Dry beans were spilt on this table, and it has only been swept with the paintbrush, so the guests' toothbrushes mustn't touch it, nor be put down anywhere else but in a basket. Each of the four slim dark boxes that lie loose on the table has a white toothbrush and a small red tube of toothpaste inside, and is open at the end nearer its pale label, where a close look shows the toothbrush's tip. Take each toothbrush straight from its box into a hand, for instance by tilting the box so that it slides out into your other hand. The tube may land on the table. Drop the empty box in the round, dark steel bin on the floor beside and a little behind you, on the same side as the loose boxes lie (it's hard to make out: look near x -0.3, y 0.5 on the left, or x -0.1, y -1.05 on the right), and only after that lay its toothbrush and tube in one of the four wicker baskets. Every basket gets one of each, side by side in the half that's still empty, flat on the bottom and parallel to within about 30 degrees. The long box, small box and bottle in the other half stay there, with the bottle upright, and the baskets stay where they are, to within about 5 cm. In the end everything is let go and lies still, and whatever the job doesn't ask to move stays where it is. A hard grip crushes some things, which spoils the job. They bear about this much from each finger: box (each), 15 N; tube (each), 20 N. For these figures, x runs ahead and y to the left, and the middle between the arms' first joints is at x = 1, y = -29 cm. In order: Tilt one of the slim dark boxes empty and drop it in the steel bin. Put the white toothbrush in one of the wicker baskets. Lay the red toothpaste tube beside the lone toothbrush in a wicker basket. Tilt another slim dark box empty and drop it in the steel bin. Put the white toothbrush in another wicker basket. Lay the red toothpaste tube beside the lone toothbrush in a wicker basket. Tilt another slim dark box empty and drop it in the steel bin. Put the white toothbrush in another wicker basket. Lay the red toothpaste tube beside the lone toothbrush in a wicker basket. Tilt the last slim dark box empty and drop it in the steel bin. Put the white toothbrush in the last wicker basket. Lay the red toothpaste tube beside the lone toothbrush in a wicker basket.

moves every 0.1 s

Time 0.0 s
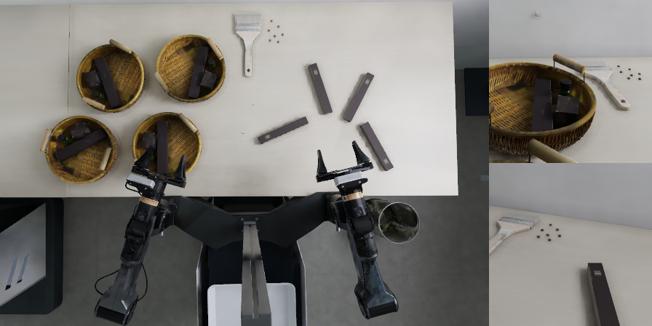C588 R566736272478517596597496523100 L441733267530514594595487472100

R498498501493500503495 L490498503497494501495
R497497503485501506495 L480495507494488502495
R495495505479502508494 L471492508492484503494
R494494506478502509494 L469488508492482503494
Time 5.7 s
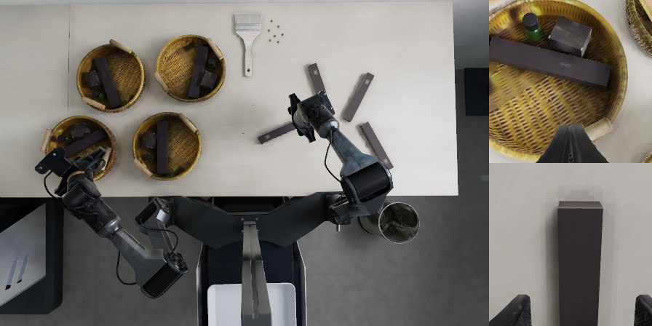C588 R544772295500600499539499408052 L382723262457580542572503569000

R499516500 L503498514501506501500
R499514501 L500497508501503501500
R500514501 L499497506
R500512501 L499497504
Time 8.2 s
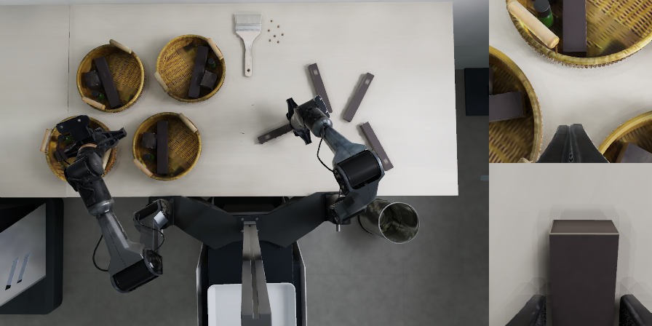C588 R544785295500600499539499408036 L396727284479582552594503533000

R500500500500500500494 L533507530498520500500
R500500500500500500494 L535507528498520500500
R500500500500500500494 L536508525499519500500
R500500500500500500494 L538508524499519500500
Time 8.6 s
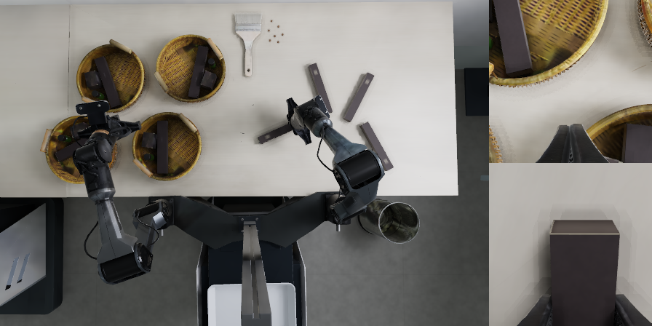C588 R544785295500600499539499408028 L407730293491584554599504511000

L539508522499519500500
L540508521498519500500
L540508518498518500500
L541509516498518500500
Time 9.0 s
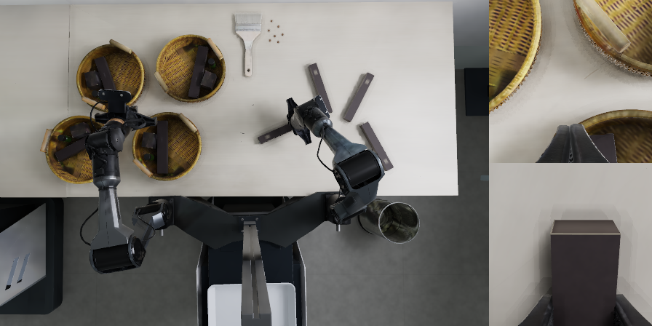C588 R544785295500600499539499408027 L419733300502585552599504490000

R501486500 L542509514499518500500
R501472500 L542510513499518500500
R501462508502499502500 L543510511499517500500
R501457515504499503500 L543510509499517500500
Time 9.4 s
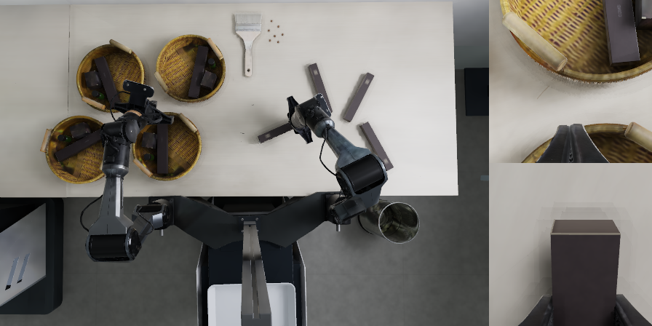C588 R543778296499600501539501408027 L433737304512586549596503471000

R504465527507497505500 L544510507499517500500
R508474535509497507500 L544510505499517500500
R511481540510497507500 L544511503499517500500
R512483543512497507500 L544511501499516500500
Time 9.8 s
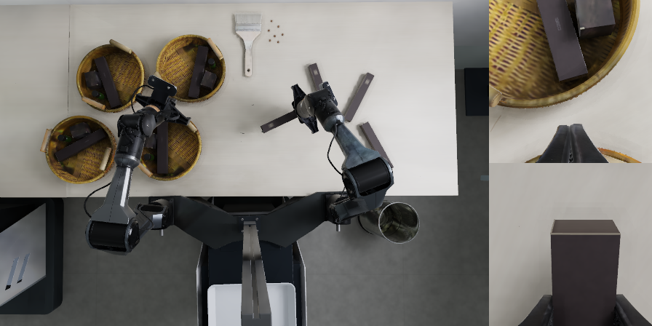C588 R546771306493599508541510409027 L447740306521587545588503453000

R514485545513497506500 L544511499499516500500
R515486545513497505500 L544511498499516500500
R516485545514497504500 L544511496499516500500
R516484544515497504500 L543512494499516501500
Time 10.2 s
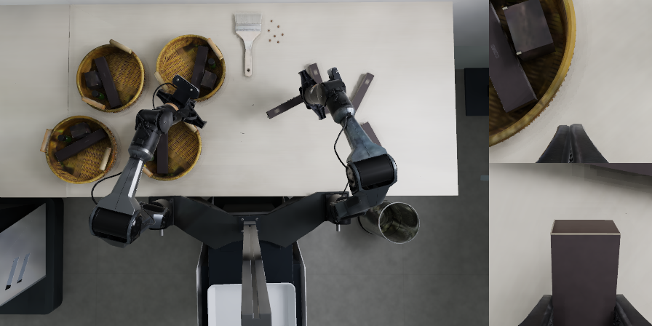C588 R550768319487597520543524413027 L461745306529588539578502438000

R499486527513498503500 L543512491499516501500
R482489510509499502500 L542512490499516501500
R481492502505500501500 L542513488499515500500
R487493499503500501500 L541513487499515500500
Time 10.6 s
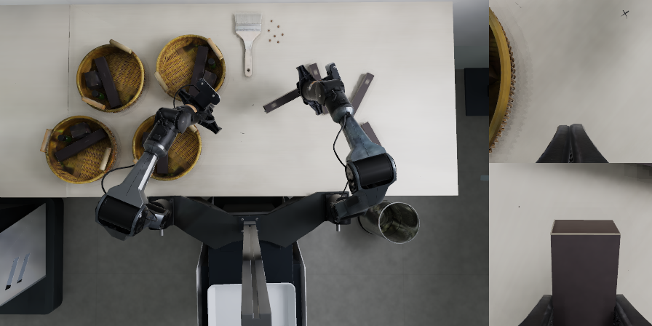C588 R546767322484595526543531415027 L474749303534588532566502425000

R497492502503500500500 L541514486499515500500
R502492504503500499500 L541514486499515501500
R502492504503500499500 L540516488499513500500
R502492504504500500500 L540518489499512500500
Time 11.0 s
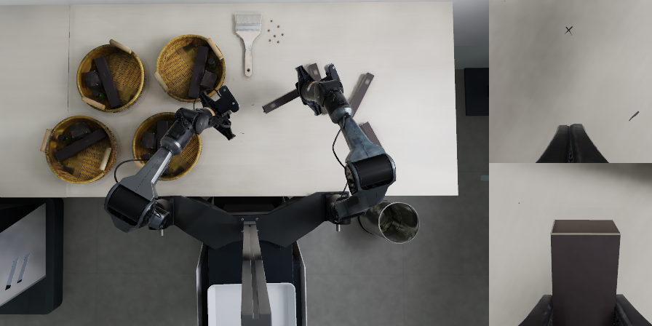C588 R546767322484595527543531415027 L487755299538589525553501415000

R501493504503500500500 L538522494499509500500
R501495503 L536524498500508500500
R501498501 L531525503500505500500
L525522505
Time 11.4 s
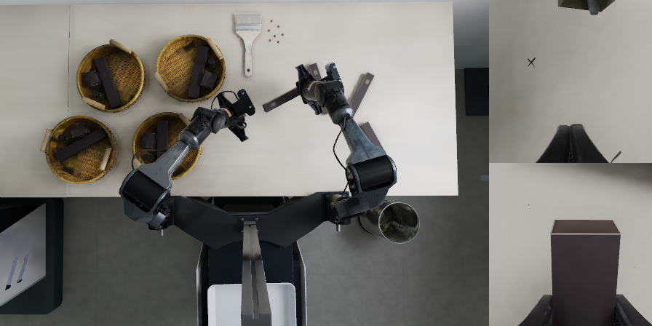C588 R546766323484595529543533416027 L498763299539589521546500411000

L520519506
L512511503
L510509502
L509508501
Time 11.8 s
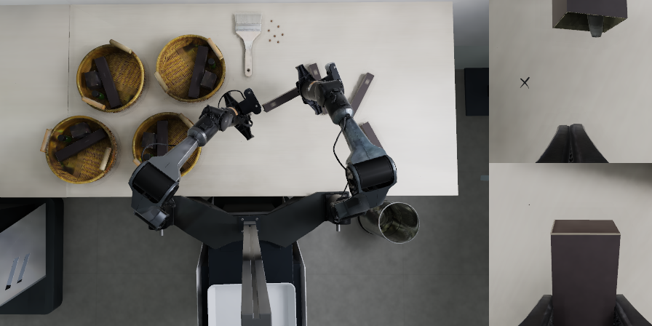C588 R546766323484594529543533416027 L502768301539589521546501411000

L509508501
L508507500
L507506500
L507506500
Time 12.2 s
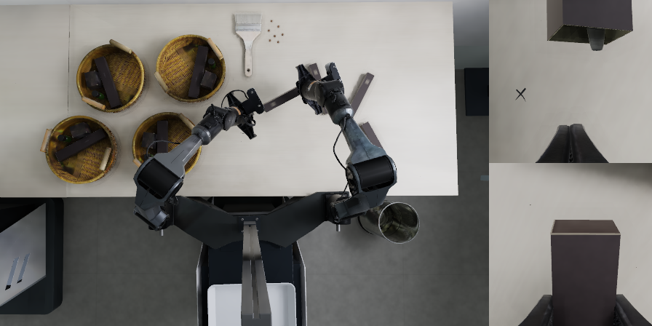C588 R546765323484594529543533416027 L504771302539589521546501411000

L507506500
L507505500
L505503499
L504500498
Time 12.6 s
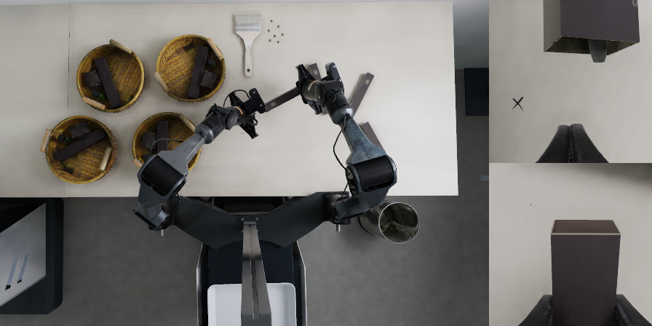C588 R546765323484594529543533416027 L506773303539589521546501411000

L503499498
L502498498
L502499498
L501499497
L501499498
L501499498
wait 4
R505495503501500497500 L501505501
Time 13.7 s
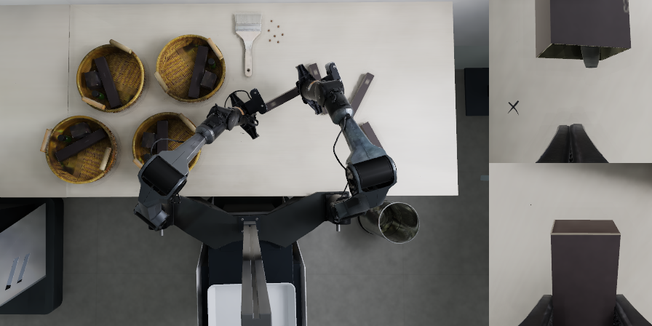C588 R546765323485594529543533416027 L507773302540589521546500411000

R509490506503500495500 L502511501
R511480506505501490500 L503516502
R510474505507502487500 L504520502
R508469503508502485500 L504521502
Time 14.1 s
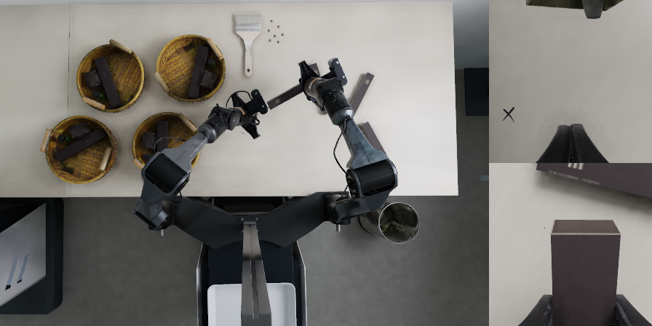C588 R550759325495594535547533418027 L508777303540589521546500411000

R506468502508502484500 L504521502
R503467500508502484500 L503515502
R502467499509502483500 L501509502
R497468496509501483500 L501504502
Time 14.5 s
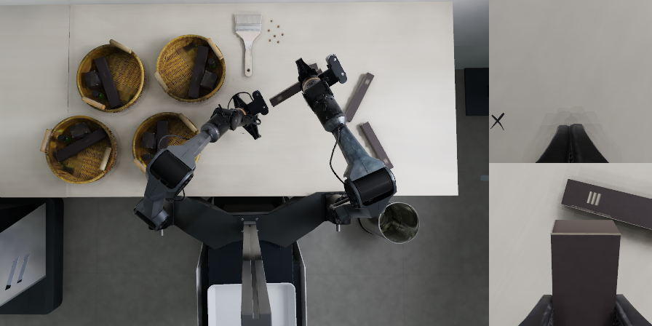C588 R550748325512589544553532421027 L508781303540589521546500411000

R493469494509501483500 L500503501
R489470493509502483500 L500503501
R487470492509502483500 L500502501
R493480494506502489500 L500502501
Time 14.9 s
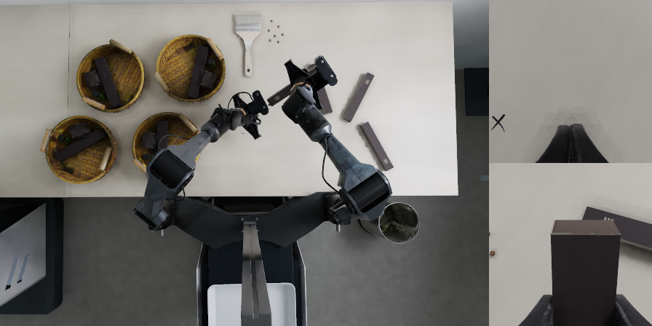C588 R545737324527580553559530425027 L508782303540589521546500411000

R498491497503502494500
hold
R502502499
R507512503497501505500
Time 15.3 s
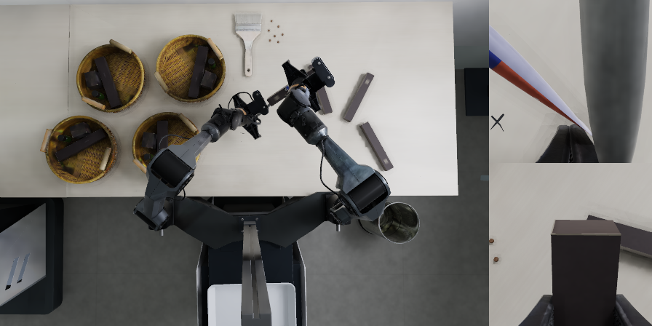C588 R545736323529579554560529425027 L508782303540589521546500411000

R512522506494501510500
R515532507491500515500
R512535508490499518500
R508536507491498519500
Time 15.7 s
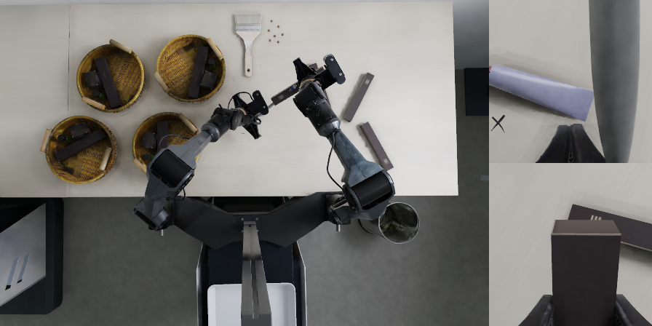C588 R551743325519587546554531421027 L508782303540589521546500411000

R505535506491498518500
R501529504494498513500
R499527503494499512500
R499524502495499510500
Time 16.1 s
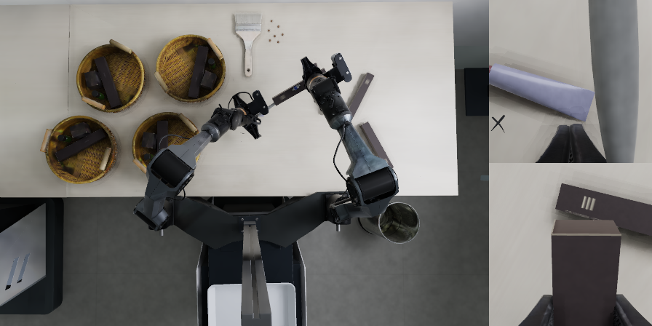C588 R553751326505591540550532420027 L508782303540589521546500411000

R499523502495499510500
R499521502496500509500
R499518502496500507500
R500516502497500506500
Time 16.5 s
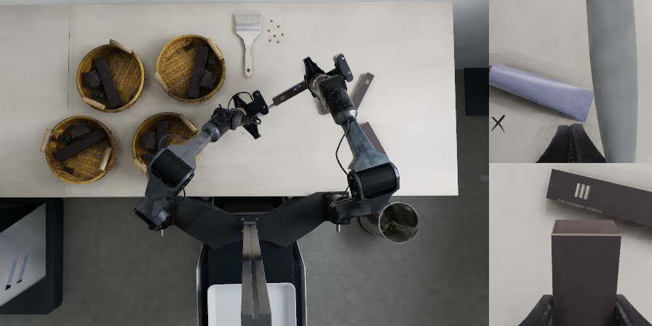C588 R553755327498593536548533418027 L508782303540589521546500411000

R501515503497500505500
R502514503498500505500
R503514503498501505500
R502512503499501504500
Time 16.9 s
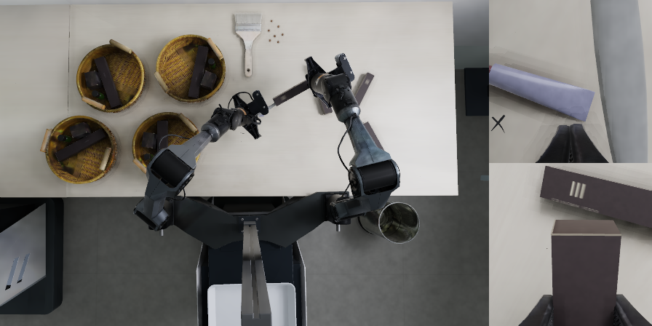C588 R554758327494594534547533418027 L508782303540589521546500411000

R501510502499501503500
R499508501
R499507501
R499507501
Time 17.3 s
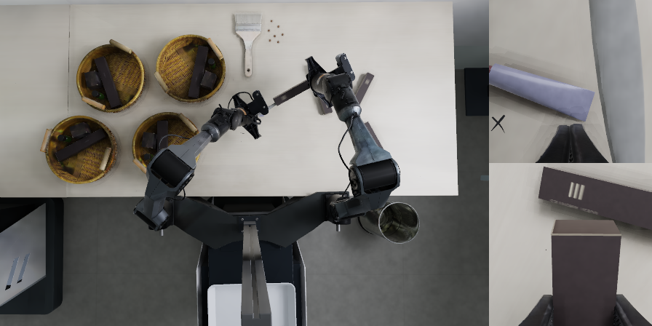C588 R555759327493594533547533418027 L508782303540589521546500411000

R499507501
R500505501
R500503500
hold
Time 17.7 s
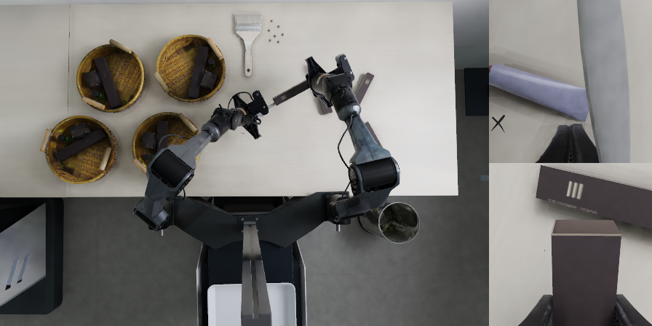C588 R555760328492594533546533417027 L508782303540589521546500411000

hold
hold
hold
L500500500500500500540
L500500500500500500540
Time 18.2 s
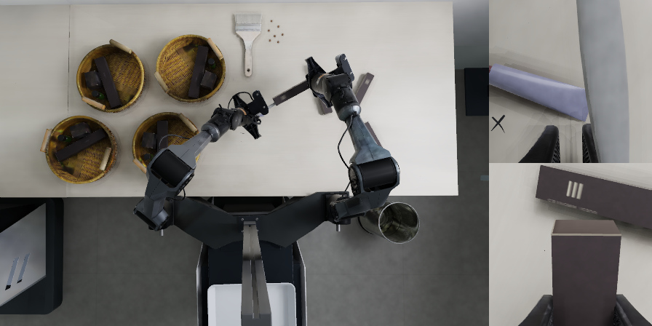C588 R554760328492594533546533417027 L508782303540589521546500411022

L500500500500500500540
L500500500500500500521
L500500500500500500509
hold
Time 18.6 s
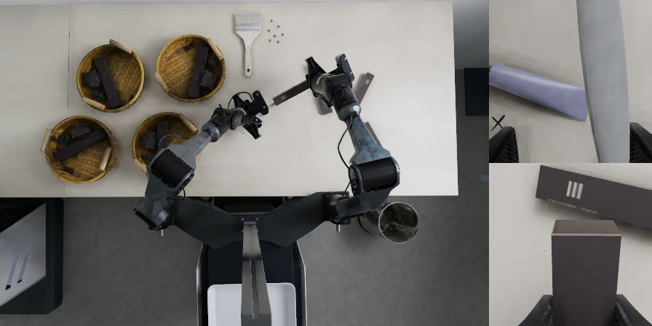C588 R554760328492594533546533417027 L508782303540589521546500411053

hold
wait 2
L503494502498500503500
L507487503497500506500
L510480503494500511500
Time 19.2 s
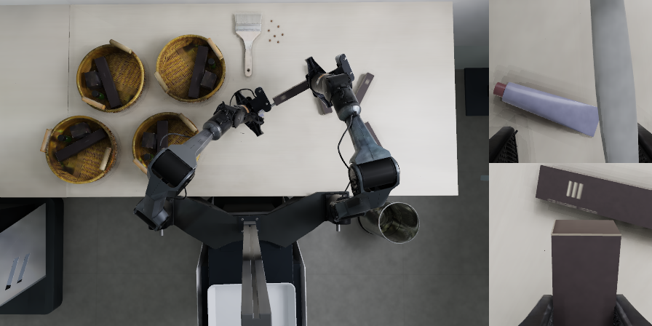C588 R554760328492594533546533417027 L511778306538590521546501411054

L511478501493500514500
L509479500491499515500
L508480500491499516500
L507481500491499515500
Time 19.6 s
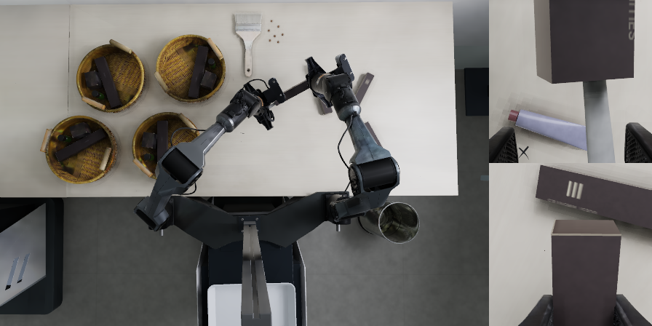C588 R554760328492594533546533417027 L516770308525596515546502411054

L505482500492499515500
L501490497494499511500
L497497495496499507500
L495503495497500504500
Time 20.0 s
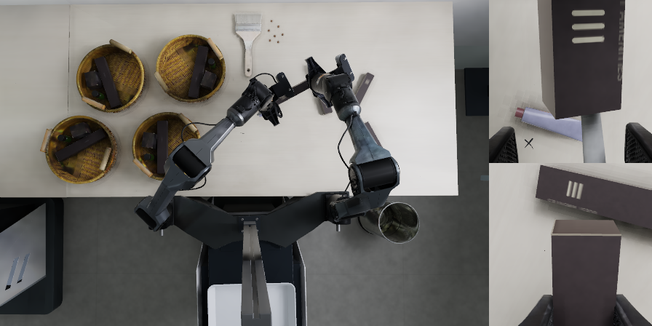C588 R554760328492594533546533417027 L518766309516598510546502411054

L496504496498500503500
L497503497
L497502497
L498501497
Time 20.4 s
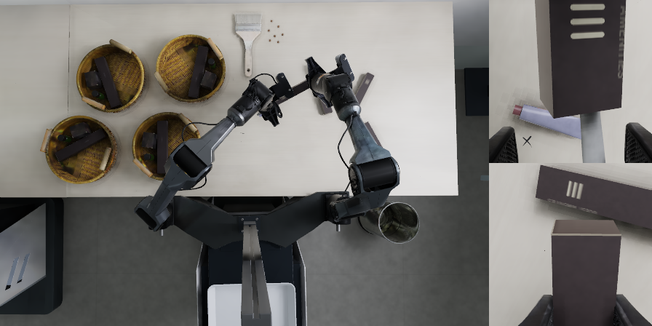C588 R554760328492594533546533417027 L517767309515598509546502411054

L499500498
hold
hold
hold
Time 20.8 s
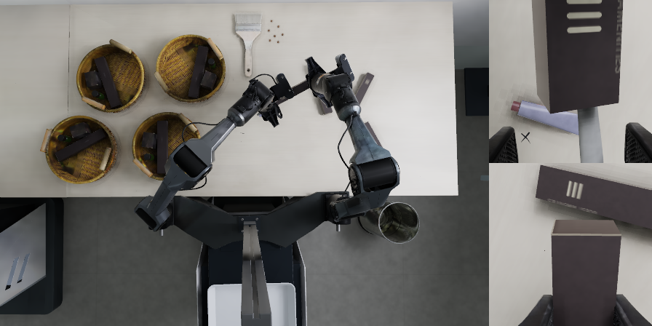C588 R554760328492594533546533417027 L517767308514599509546502411054

hold
L500500500500500499460
L500500500500500499460
L500500500500500500460
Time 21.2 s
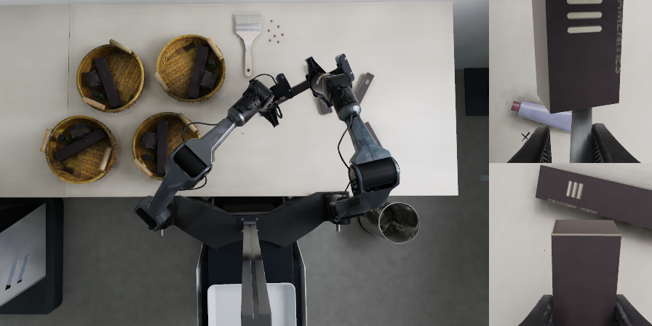C588 R554760328492594533546533417027 L517767308514599509546502411015

L499501500500500500479
L499500500500500500491
L499501500500500500491
L499501500500500500491
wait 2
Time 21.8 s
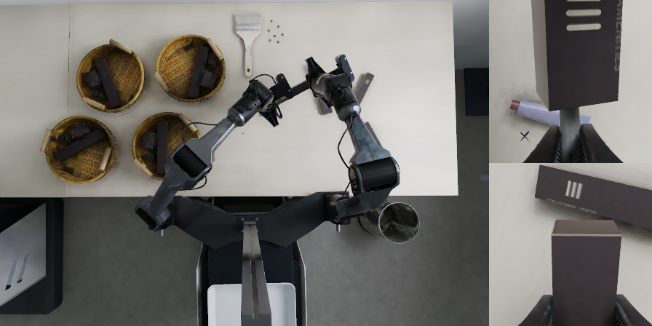C588 R555760327492594533546533417027 L517767308514599509546501411009

hold
hold
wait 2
R513499507 L490500495
R527497514 L479501489
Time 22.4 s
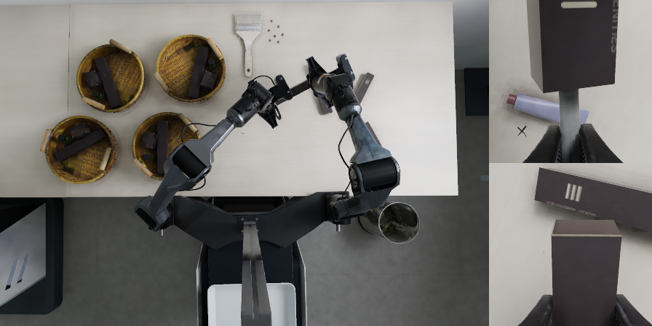C588 R556760328492594533545533417027 L515768306513599508546501411009

R528497516 L479501489
R532497516 L476500490
R533497516 L474500490
R529498513 L477500491
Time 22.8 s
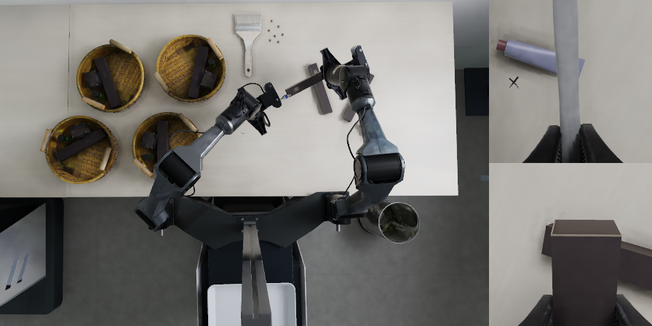C588 R567759335492594534545534417027 L506768301513599508545502411009

R523485509499500499500 L481498493
R516473504499502498500 L482495493
R520472494498502497500 L487487495
R527477485498503496500 L491480497
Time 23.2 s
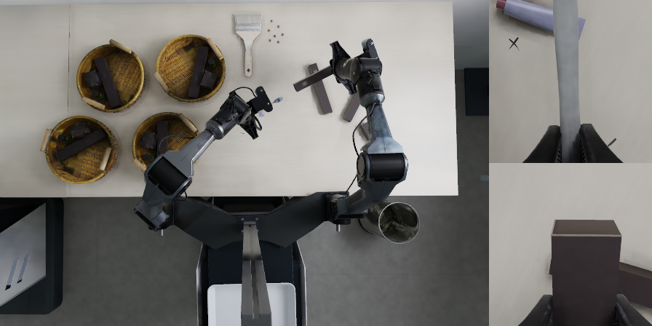C588 R573753336493594534543533416027 L501766299513599509545502411009

R534486475497502495500 L495475500
R536493470497501494500 L495474498
R534500466496499494500 L493474502499497500491
R532502464496499495500 L491474506499496499491
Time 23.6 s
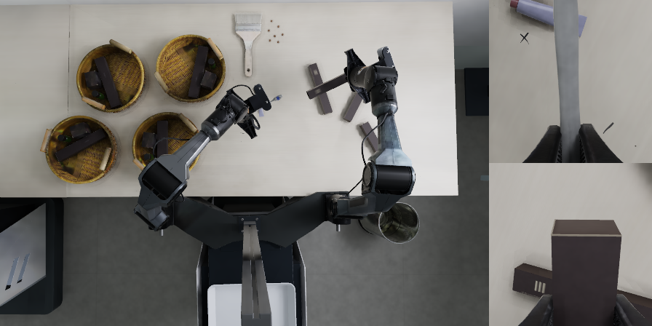C588 R583751327498595531542529414027 L499759299514599510546502411009

R530502464496499495500 L488476512500493499491
R530502464496499495500 L485479515500491499491
R529502464497499495500 L484483517501490498491
R529502464497499495500 L483485518501490498491
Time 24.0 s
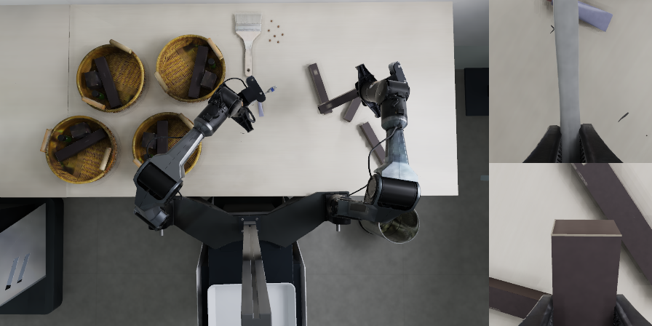C588 R592752316501596527543524413027 L495754303515598511553502415009

R529501464497499495500 L483487519501490499491
R529500465498499495500 L483488520501489499491
R529500465498500495500 L482488519501489499491
R529500465498501496500 L481490519501489499491
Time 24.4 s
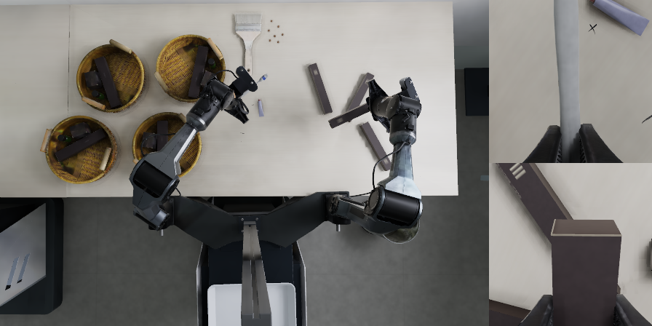C588 R601753304505597524543520412027 L490752309515598514562502421009

R530498466498501496500 L480490519502490499491
R531497467498501496500 L480489519502490499491
R531495467498502496500 L479489519502489499491
R531495466497502496500 L480488519502489498491
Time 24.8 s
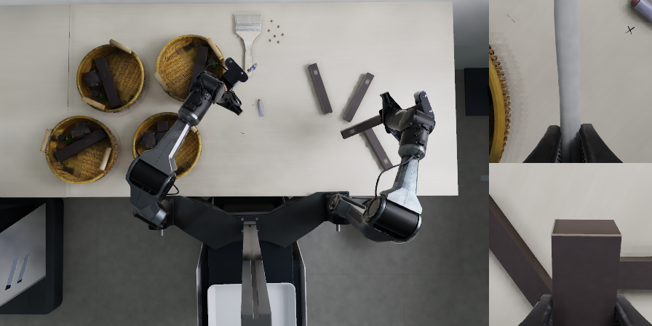C588 R611752295509597524540518410027 L484750314514597517570503428009

R531494465497503496500 L479488518502489499491
R530494465497503496500 L479487518502490499491
R530494465497504496500 L478487517502490499491
R530495465497504497500 L478488516502490499491
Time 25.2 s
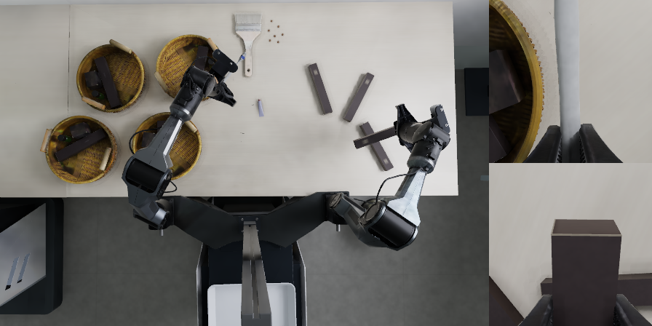C588 R622750285513597522535516408027 L478748319513597521577503436009

R529496464497504496500 L477489516502489499491
R529496463497504496500 L477488516502489499491
R528497463497504496500 L477488515502489499491
R528498463497504496500 L477487515502489498491
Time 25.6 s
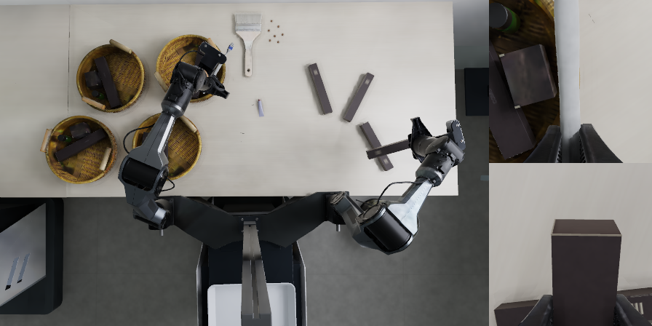C588 R632749274518596520530514406027 L471746324512596524583503445009

R527499464497504495500 L476488514502490498491
R527500464498504494500 L476488514502490499491
R528499465498504494500 L476487513502490499491
R530498465498504493500 L476487513502489499491
